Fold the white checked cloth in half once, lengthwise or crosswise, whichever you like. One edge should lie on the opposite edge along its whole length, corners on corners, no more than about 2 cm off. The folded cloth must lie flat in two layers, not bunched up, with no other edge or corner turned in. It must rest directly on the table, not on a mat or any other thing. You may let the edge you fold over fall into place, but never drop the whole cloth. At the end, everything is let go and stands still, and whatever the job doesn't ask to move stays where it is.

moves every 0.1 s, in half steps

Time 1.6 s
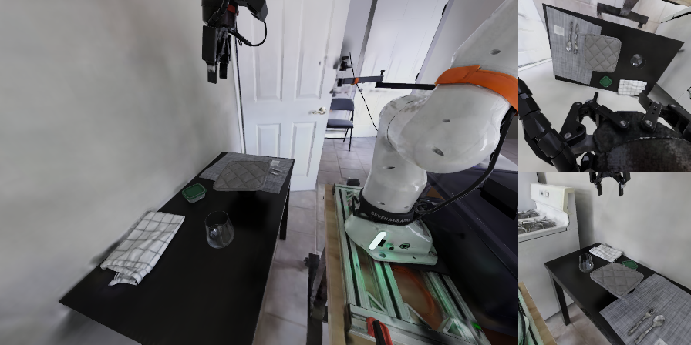C531 R471507377479597507490505401087e597448330

R490508490500500500460
R482518480500500500460
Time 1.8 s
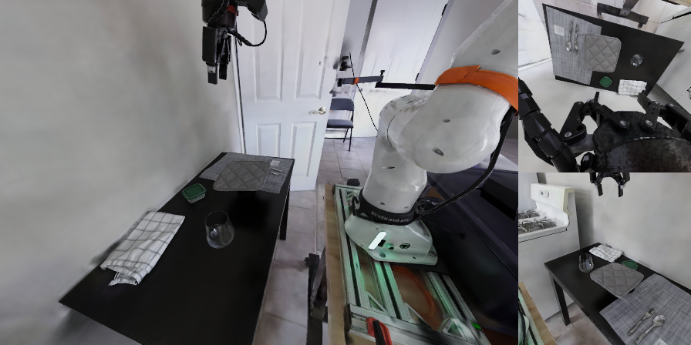C531 R470508377479598507490505401079e597448330

R461536458499500498460
R441552439500502500466
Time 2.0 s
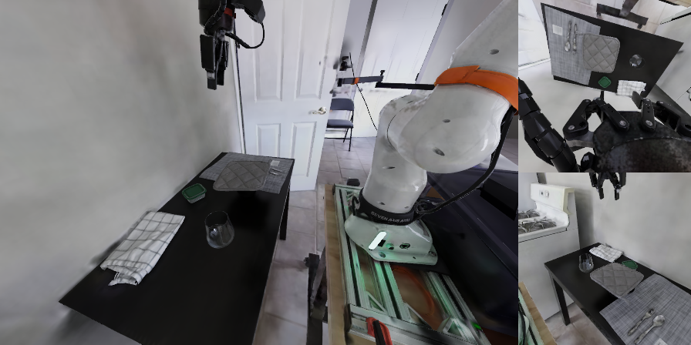C531 R469509375480598507491505401064e596448330

R418572417498502501476
R403586403497502499485
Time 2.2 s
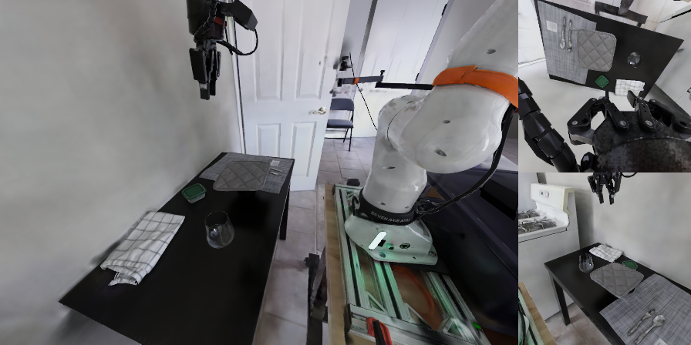C531 R463515368480598507491505401042e592447330

R395596396497504499495
R391600393
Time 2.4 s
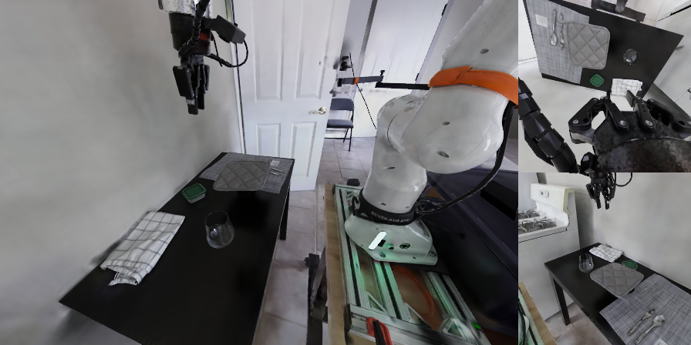C531 R456522360481598507491505401040e586446331

R389602397497504499500
R386600400
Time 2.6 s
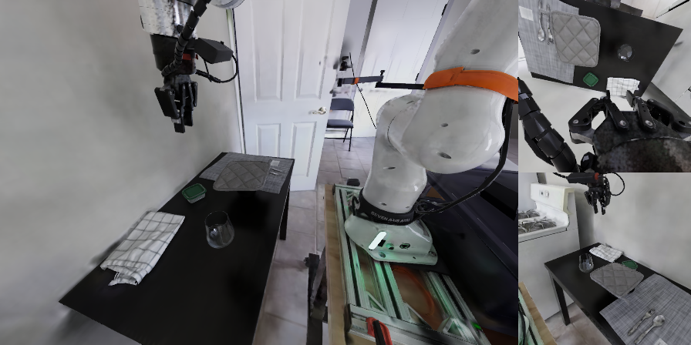C531 R449531351482598506491504401040e579446332

R385600406497504499500
R380602411
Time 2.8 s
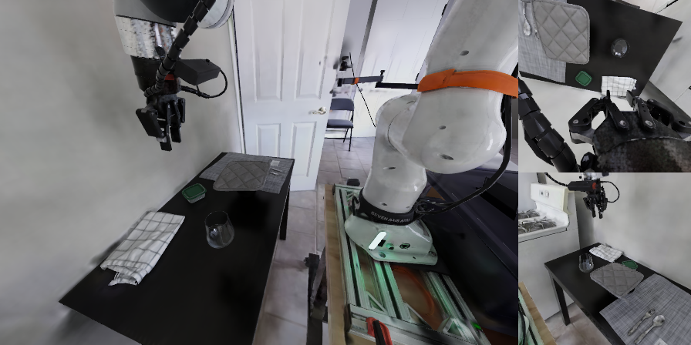C531 R442538343482598505490503401040e570447333

R380606415499504498500
R378612419
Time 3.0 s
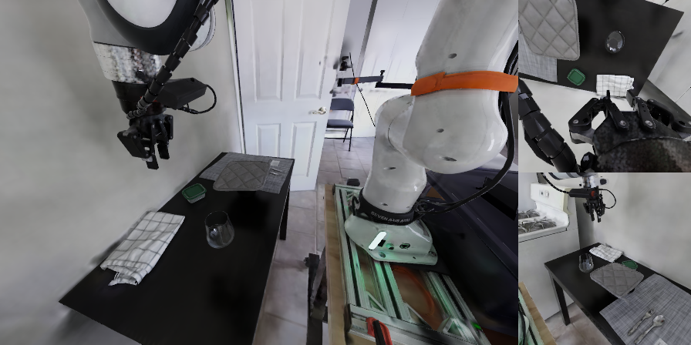C531 R436544338483598505490503401040e563448334

R377616421499504498500
R376622424
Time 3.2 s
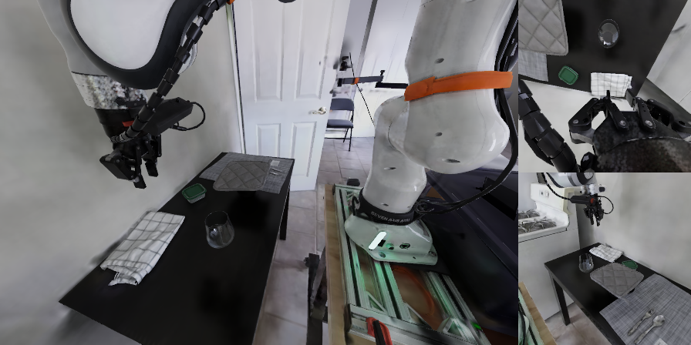C531 R427555330484599505490503401040e551452335

R377628430499504498500
R378632435
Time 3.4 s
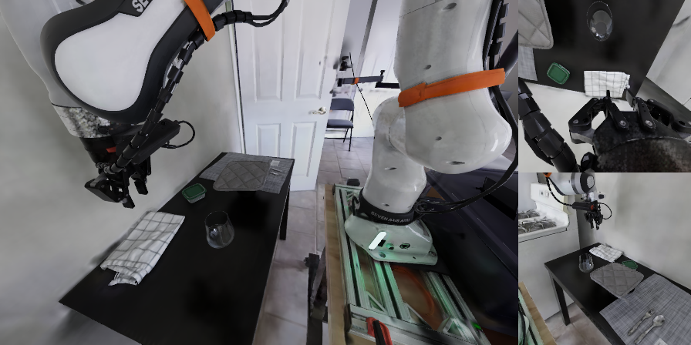C531 R420565325485599504489503401040e540457335

R380638443
R381642449500502500500
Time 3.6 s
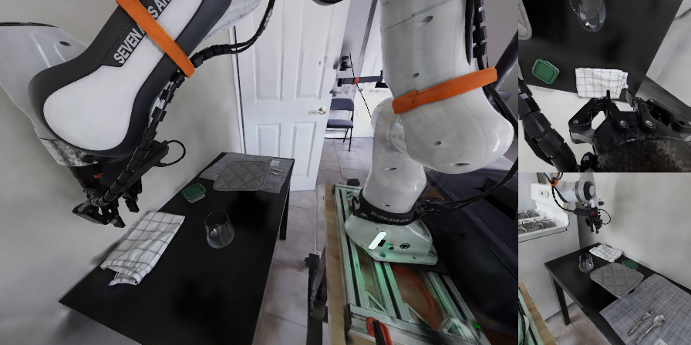C531 R413575320486599504489502401040e530463335

R388636461500504500500
R394630469
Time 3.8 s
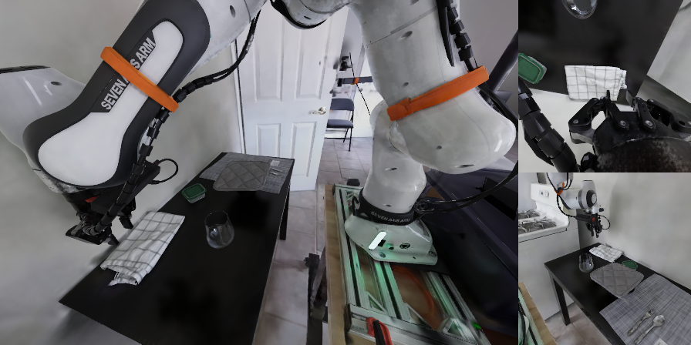C531 R407586316487599503489501401039e522471335

R406610478501504502500
R418592483
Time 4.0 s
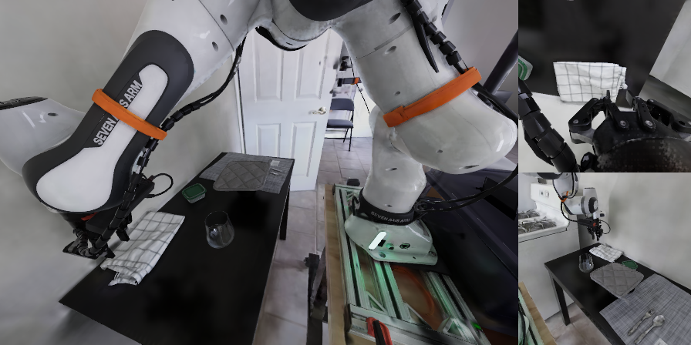C531 R402595314488599502488501401039e515478334

R432566489
R444544494
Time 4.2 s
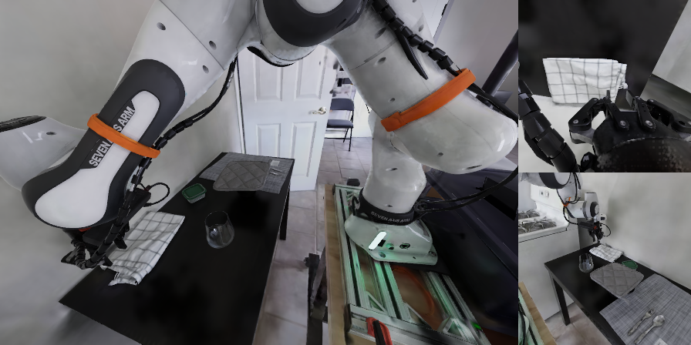C531 R399600313488599502488501401039e512483333

R461522499
R471508502
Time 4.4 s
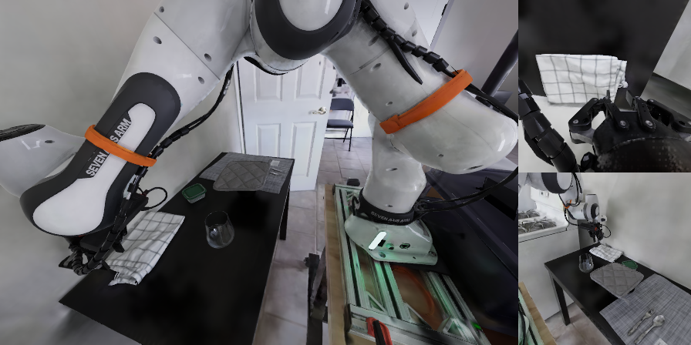C531 R396603312488599502488500401039e510487333

R481500506
R486498508
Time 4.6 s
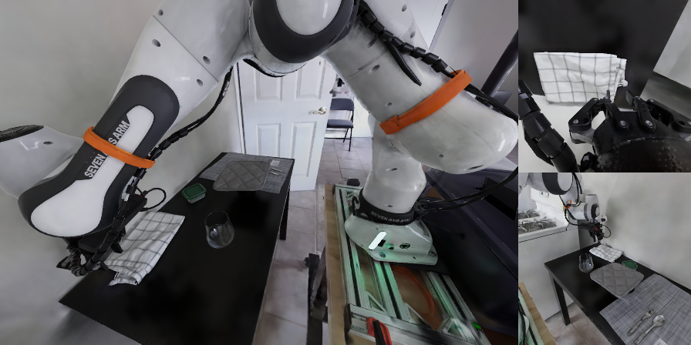C531 R395603312487599501488500401039e509487333

R490498508
R492498507
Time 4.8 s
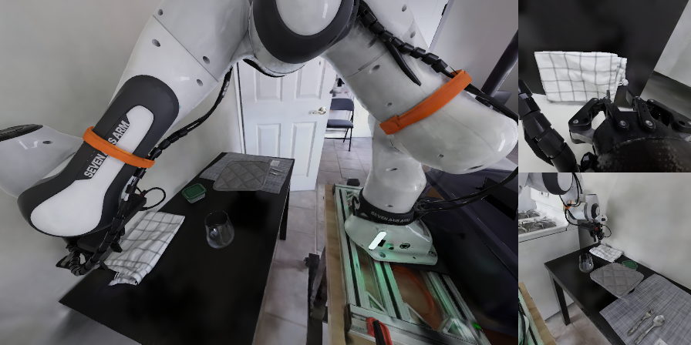C531 R395602312487599502488500401039e509487333

R493500504
R496500502
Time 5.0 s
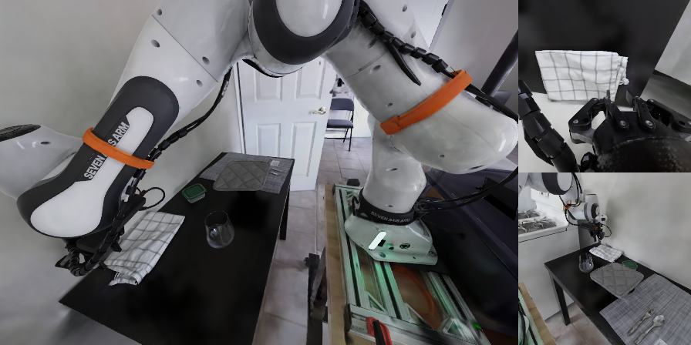C531 R394602313486599503488501401039e509487332

hold
hold
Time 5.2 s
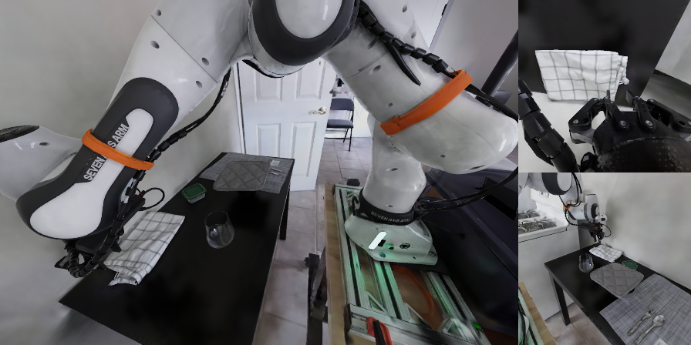C531 R394602313486599504487502401039e509488332

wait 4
R505512502
R508526502
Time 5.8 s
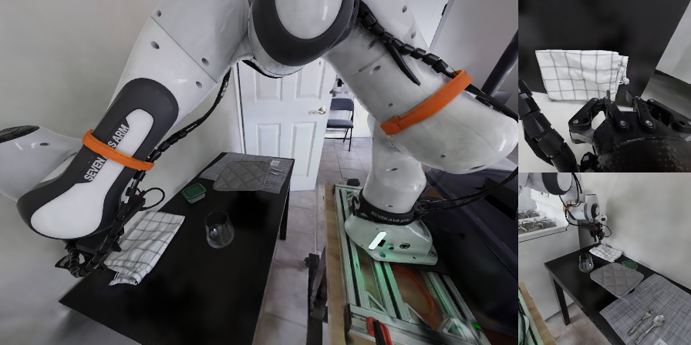C531 R394602313486599504487502401039e509488332

R512540505
R515548506
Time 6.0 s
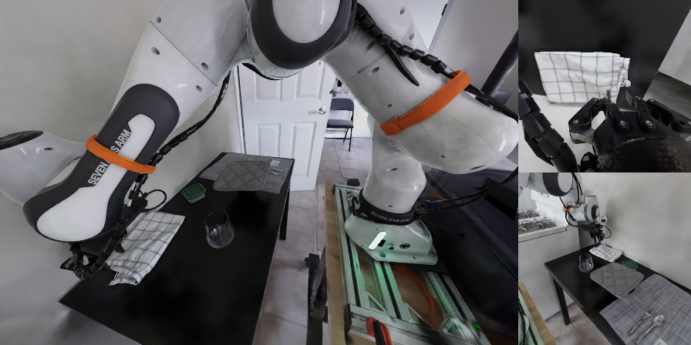C531 R395606314487599504487503401039e508489332

R511546503
R507540501
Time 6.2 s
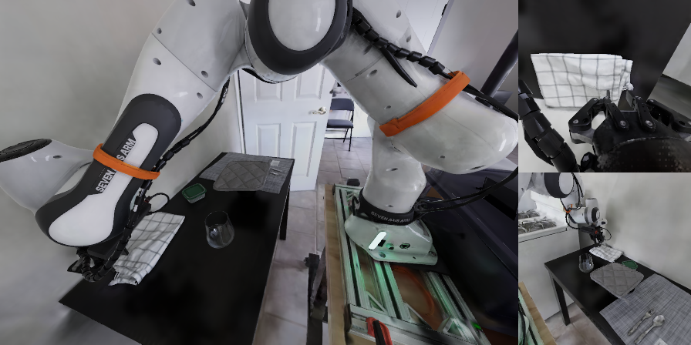C531 R396609314488599504487503401039e508490332

R504532498
R501526497
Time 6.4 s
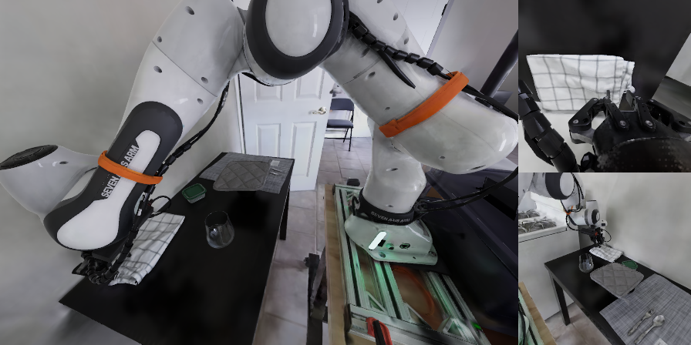C531 R396612314488599504487503401039e507492332

R501520497
R501518497
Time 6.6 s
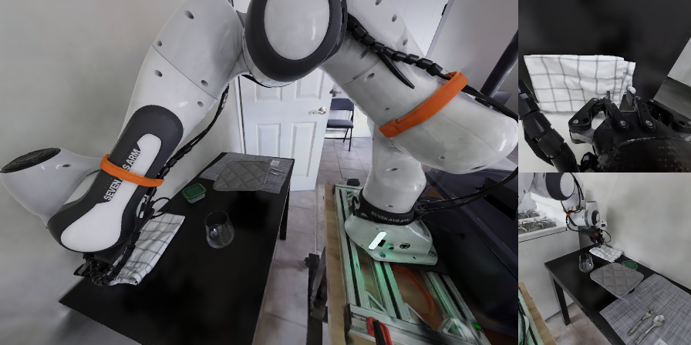C531 R396613314488599504487503401039e507492332

R501518497
R501522497
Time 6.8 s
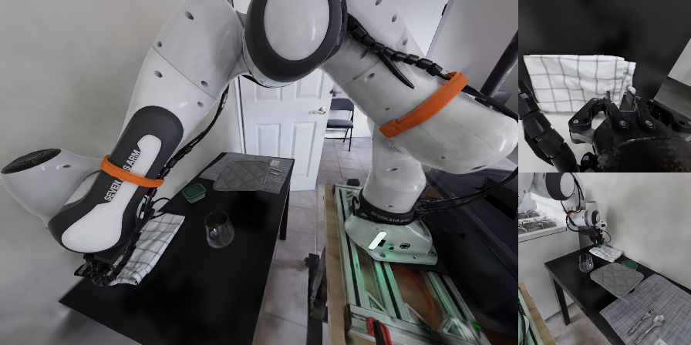C531 R396613314488599504487503401039e507492332

R501520497498500501461
R501520497498500501461
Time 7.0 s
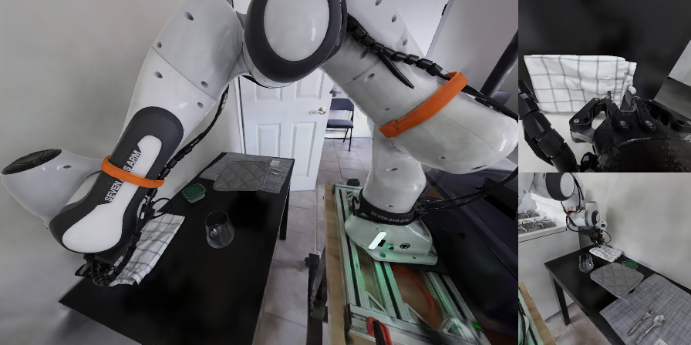C531 R396613315487599505487503401031e507492332

R500520496496500502465
R502520492496500502474
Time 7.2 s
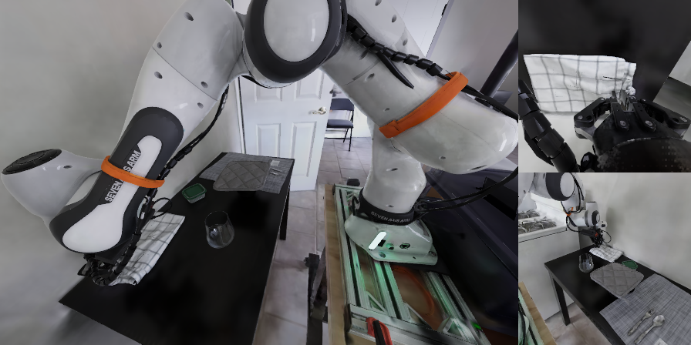C531 R396613314487599505487503401013e507492332

R502518495496500502484
R503516496498500501491
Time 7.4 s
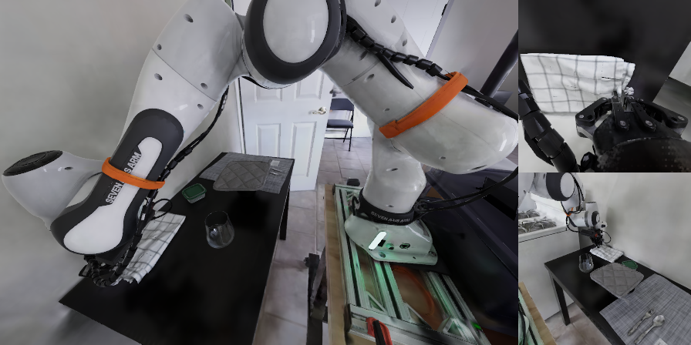C531 R396614314487599504487503401010e507493332

R501514497498500501491
R504512498498500501491
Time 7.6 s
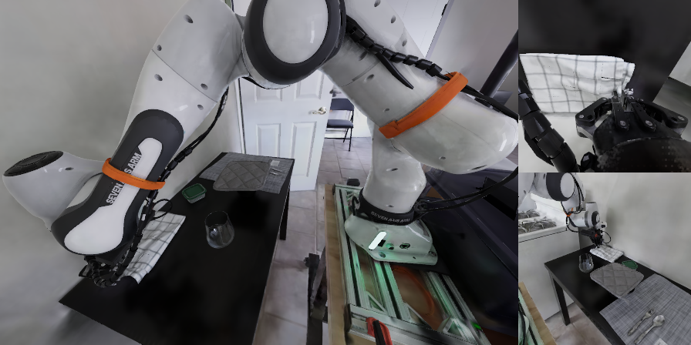C531 R396614314487599504487503401009e506493332

R502512499
R504512498
R504512498
R504512498
R504512498
R504512498
R504512498
R504512498
R504512498
R504512498
R504512498
R504512498
R504496495
R504482495
R509448491
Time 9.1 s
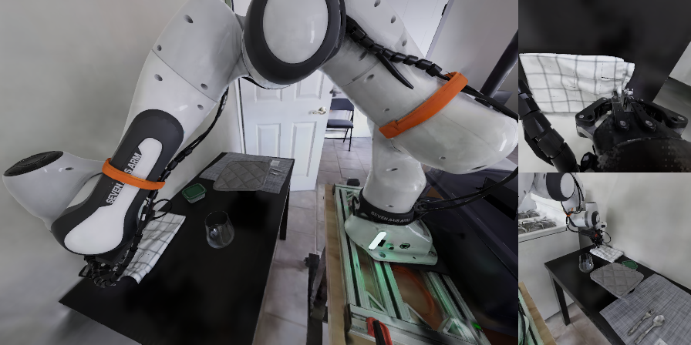C531 R396614314487599504487503401009e507493332

R510414485
R515370478
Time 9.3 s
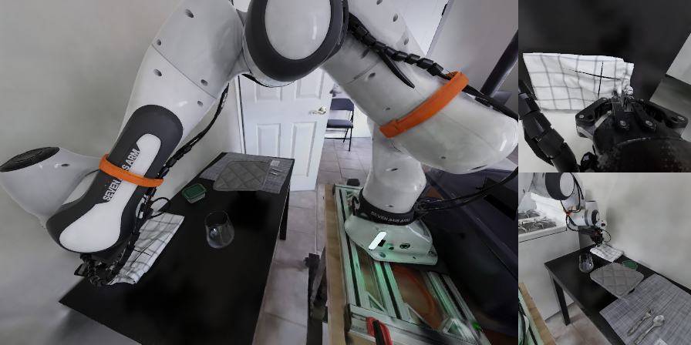C531 R394610313485599504488502401009e507491331

R524340473
R535322467
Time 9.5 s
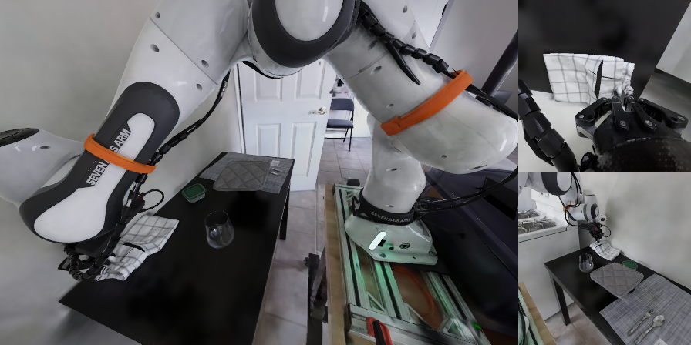C531 R393600312484599505488503401009e510487331

R541318466497500495491
R544330464496500493491
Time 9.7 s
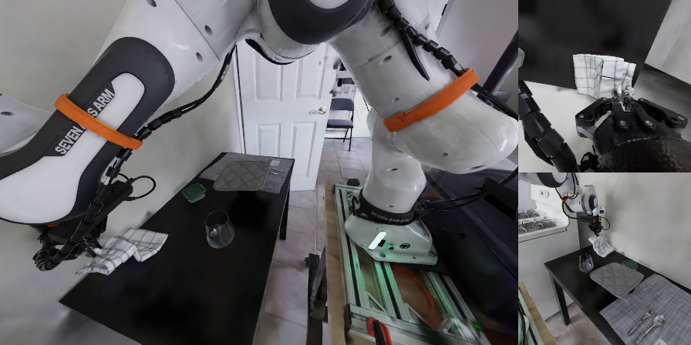C531 R393590310484599505487503401010e512482331

R544344464496500493491
R540370469496500493491
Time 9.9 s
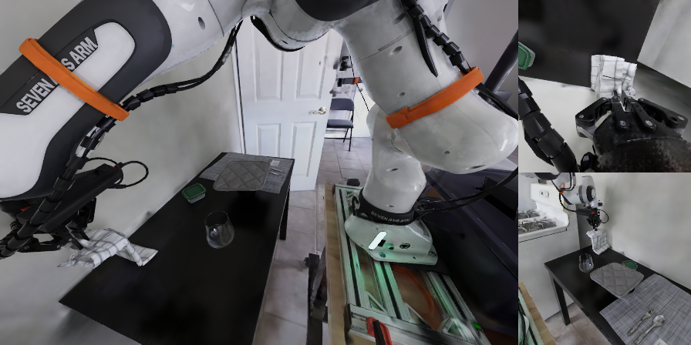C531 R395576307484599505487502401010e517477330

R534388470496498493491
R528416476497498495491
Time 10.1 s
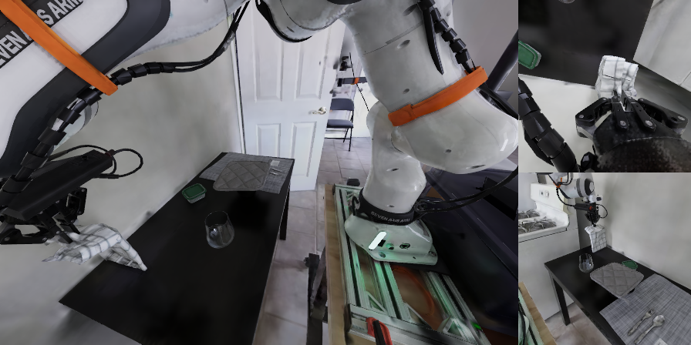C531 R396569306484599505487503401010e519474329

R523434480497498495491
R522456486497498495491
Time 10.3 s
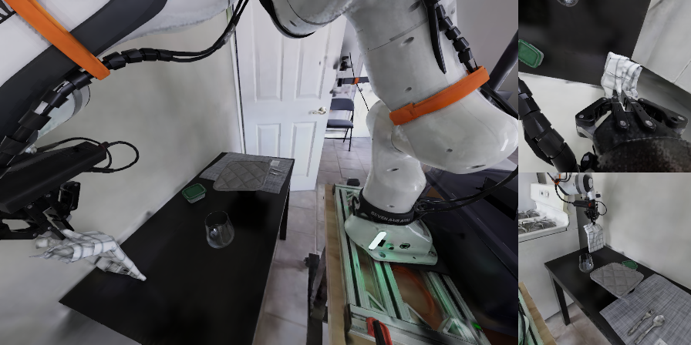C531 R396565305484599505487503401010e520473329

R521470488496498493491
R519478489496498493491
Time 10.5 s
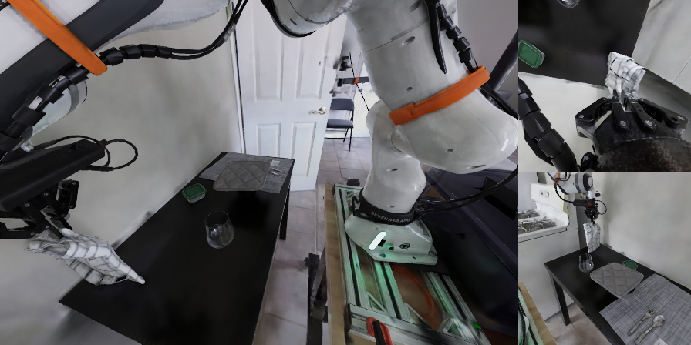C531 R396565305484599505487503401009e520473329

R519478489496498493491
R518478490495498496491
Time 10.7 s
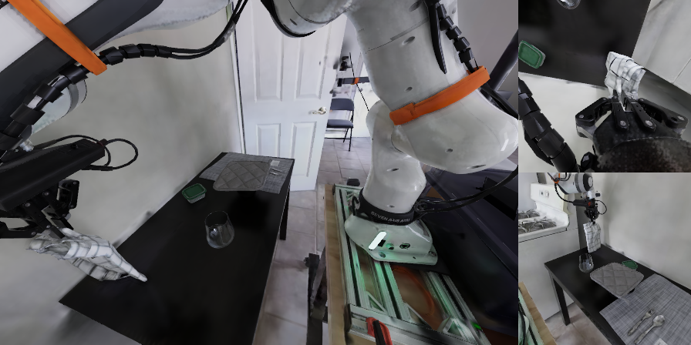C531 R396565305485599505487503401009e520473329

R517478489495498496491
R516480491
